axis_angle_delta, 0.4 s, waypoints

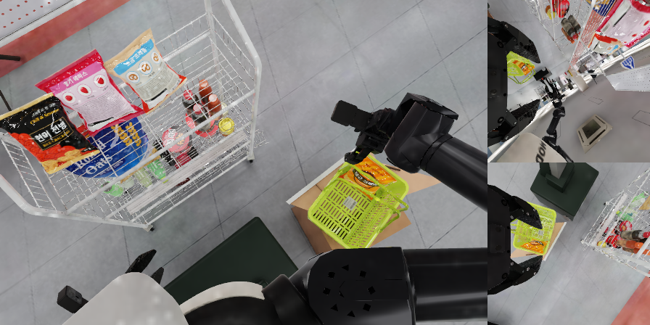R 136 -578 41, 15 -3 -99, 49 -87 10, 74. L 209 13 114, 21 -98 4, -57 -9 82, 94. Camera 121 -172 936, 18 -14 -97, -62 -79 0

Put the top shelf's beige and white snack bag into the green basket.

right position: 8.1 5.1 5.9; rotation: -0.13 -0.12 0.98 8.0; gripper: 8.3
